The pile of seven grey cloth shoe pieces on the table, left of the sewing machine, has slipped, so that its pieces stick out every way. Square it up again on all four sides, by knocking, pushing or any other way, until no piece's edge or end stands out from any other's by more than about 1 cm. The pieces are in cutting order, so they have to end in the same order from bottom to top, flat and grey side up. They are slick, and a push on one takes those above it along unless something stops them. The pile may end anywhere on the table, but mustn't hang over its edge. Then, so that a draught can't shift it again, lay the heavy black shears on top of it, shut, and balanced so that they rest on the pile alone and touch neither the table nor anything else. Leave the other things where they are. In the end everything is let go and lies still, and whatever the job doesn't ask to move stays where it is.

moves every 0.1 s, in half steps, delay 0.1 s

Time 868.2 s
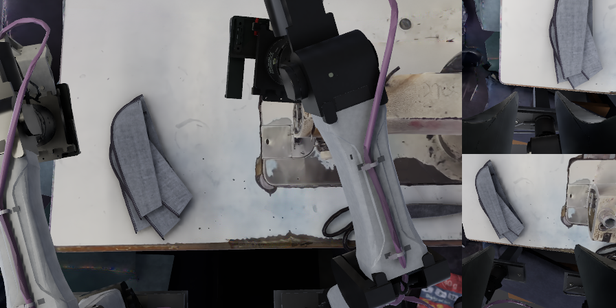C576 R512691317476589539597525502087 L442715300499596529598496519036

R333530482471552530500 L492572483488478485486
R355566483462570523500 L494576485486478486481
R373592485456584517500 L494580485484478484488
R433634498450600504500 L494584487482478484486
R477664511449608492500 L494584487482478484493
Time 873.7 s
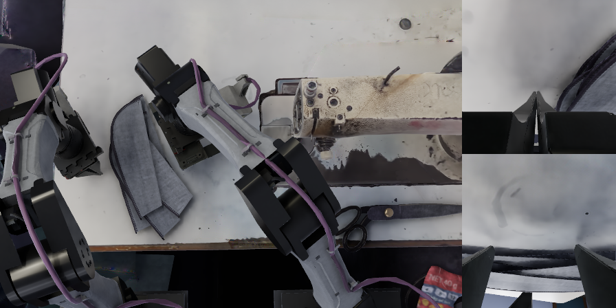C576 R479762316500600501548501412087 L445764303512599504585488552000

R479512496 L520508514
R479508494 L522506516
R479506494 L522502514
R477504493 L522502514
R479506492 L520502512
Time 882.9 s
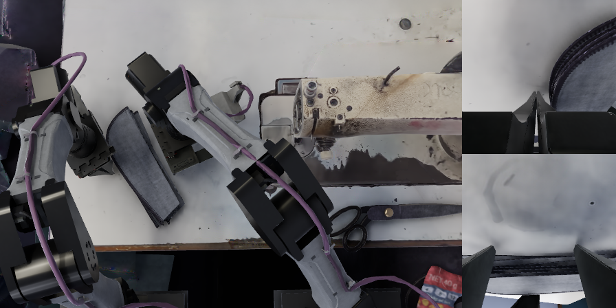C576 R476763315501600501544500410086 L450764303512599504585488550000

hold
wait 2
R497498492500504502500 L502500502
R495498489500508504500 L504502503
R492500483500508504500 L509502505
R495500478500506502500 L513502507
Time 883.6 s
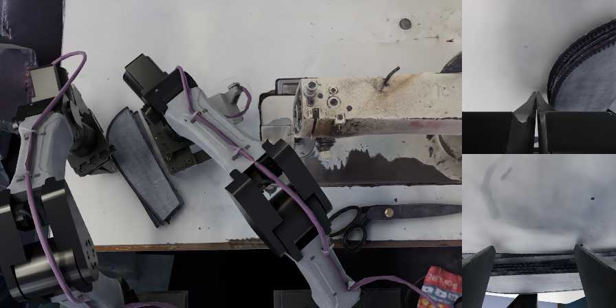C576 R475764314501600500544500410086 L451764304512599504585488550000

R495496476 L515502506
R495496472 L515502508
R494496470 L515502506
R495496474 L515500504
R497496478 L510500503
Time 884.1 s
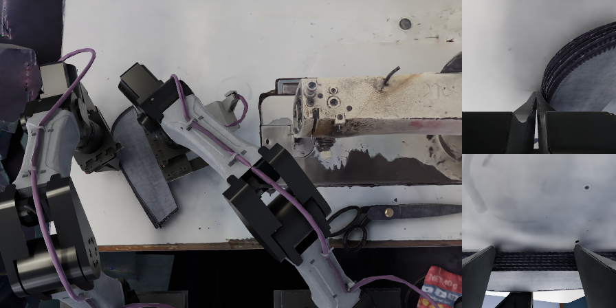C576 R473764311501600501543500410086 L453765305512599504586488550000

R495496478 L513498505
R495496478 L513498505
R495496478 L513498505
R496496480 L513498505
R496496480 L512498503
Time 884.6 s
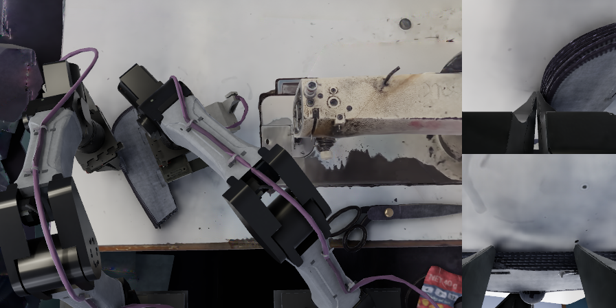C576 R473764311501600501541501409086 L453765305510599503586490550000

R496496480 L510498503
R496498480 L510498503
R494498483 L510498503
R492498485496496502500 L508498503
R492498485496494502500 L508498503
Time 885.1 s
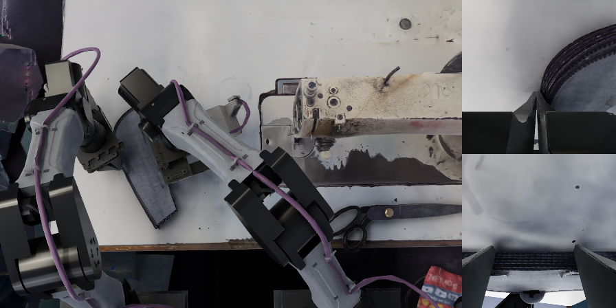C576 R474764311502600503539502408086 L454765305510599503586490550000

R490498487496494502500 L506498503
R492498487496494502500 L506498503
R490498487497494504500 L506498503
R490498487497494504500 L506498503
R492498487496494502500 L506498503
R490498487496494502500 L504498503
R490498487496494502500 L504498503
R490498487497494504500 L504498503
R489498489497494504500 L504498503
R490498487496494502500 L504498503
R507498495494492503500 L492498497
R522498501494492501500 L477496491
R538490501494492503500 L462490484
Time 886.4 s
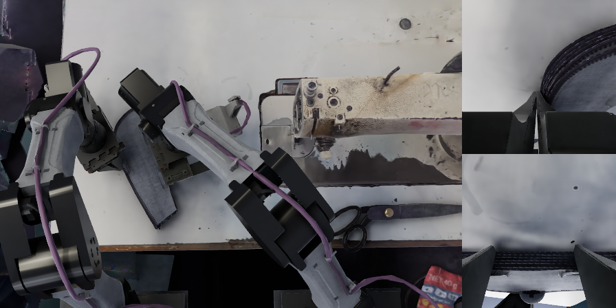C576 R474764311502600503539502408086 L454765305511599503585489551000

R551484502494492503500 L445486478
R556456497500490496500 L428474474501504508500
R554430500509486489500 L414462470502506514500
R564410482520480482494 L401446467504508520500
R572406465529474474494 L391432467507510523500
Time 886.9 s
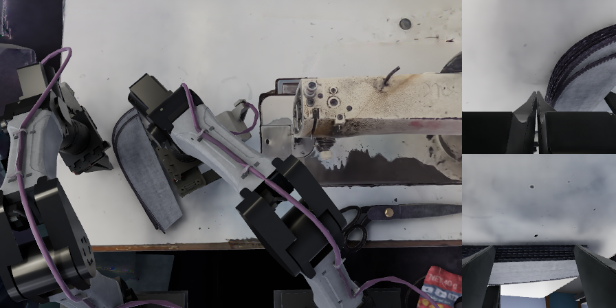C576 R480759302504600496550495414085 L449761304519598506582481554000

R584428430536466465492 L387426465509510525500
R588450413542464461495 L387424463507510525500
R615468416542476461492 L399432462503510524500
R631476432542488465495 L407438463503512524500
R653480466537510473492 L423452463501512522500
